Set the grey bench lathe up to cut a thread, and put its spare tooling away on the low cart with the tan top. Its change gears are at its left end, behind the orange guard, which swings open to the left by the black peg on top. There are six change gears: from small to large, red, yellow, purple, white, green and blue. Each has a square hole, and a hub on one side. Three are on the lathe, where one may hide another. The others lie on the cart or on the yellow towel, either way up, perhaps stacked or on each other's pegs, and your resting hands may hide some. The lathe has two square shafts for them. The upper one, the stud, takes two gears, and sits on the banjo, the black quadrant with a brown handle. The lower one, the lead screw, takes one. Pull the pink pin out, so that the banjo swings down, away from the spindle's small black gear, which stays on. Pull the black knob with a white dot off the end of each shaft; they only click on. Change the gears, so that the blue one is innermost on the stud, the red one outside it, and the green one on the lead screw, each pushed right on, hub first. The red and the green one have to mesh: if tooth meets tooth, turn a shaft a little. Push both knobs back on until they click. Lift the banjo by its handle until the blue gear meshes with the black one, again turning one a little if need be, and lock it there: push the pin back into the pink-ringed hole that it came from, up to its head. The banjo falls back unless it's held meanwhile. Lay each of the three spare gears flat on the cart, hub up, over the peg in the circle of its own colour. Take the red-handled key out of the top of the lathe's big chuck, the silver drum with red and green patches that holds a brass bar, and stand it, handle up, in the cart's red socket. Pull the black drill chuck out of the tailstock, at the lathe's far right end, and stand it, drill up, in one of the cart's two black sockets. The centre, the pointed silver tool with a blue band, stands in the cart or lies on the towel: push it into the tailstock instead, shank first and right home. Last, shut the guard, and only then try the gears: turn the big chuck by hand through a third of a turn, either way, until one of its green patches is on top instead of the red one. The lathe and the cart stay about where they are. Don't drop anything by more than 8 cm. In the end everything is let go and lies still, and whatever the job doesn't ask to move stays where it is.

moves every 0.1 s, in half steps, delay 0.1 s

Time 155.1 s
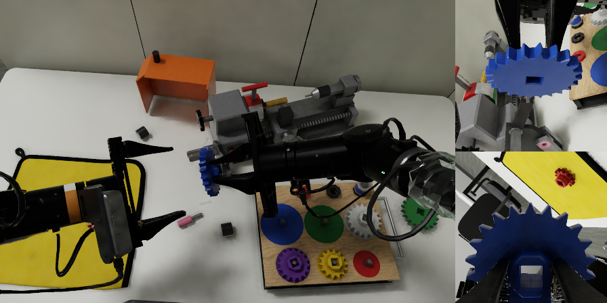C559 R493626317411544513521564426025 L481623311590526535520549415095

R498494498
R498496498
R498496498
R498496498
R498496498 L508502504500502498500
R500496498 L516504509
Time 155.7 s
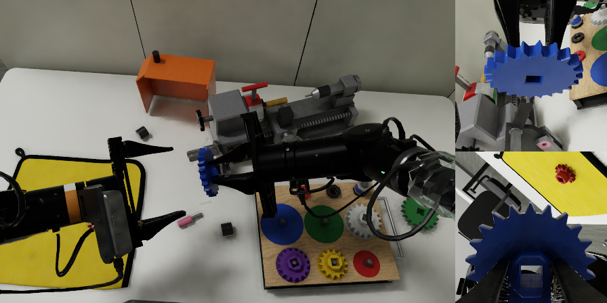C559 R493626317411544512521564426025 L481623311590525535520549415095

L533508518500502496500
L543506524502502494500
L545502524504502494500
L539500520504502494500
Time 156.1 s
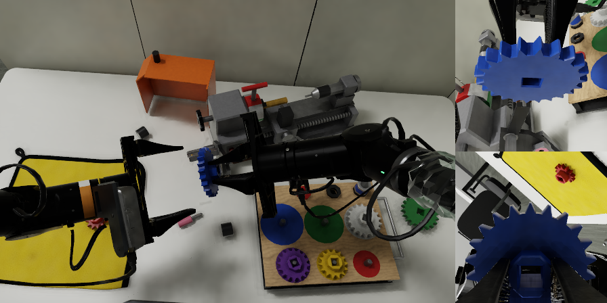C559 R493626317411544512521564426025 L485626313590526534519547414095

L535498516
L531496511
L526494509
L522496509
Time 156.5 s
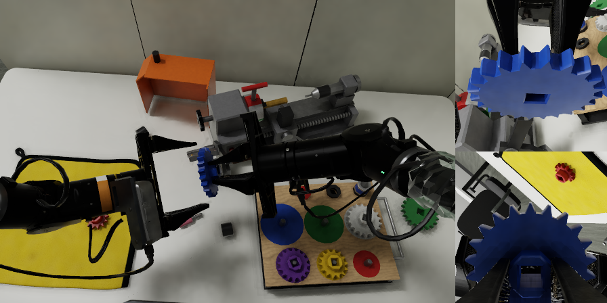C559 R493626317411544512521564426025 L490628316591524534520547414095

L518496507
L518496505
L520496505
L518498507
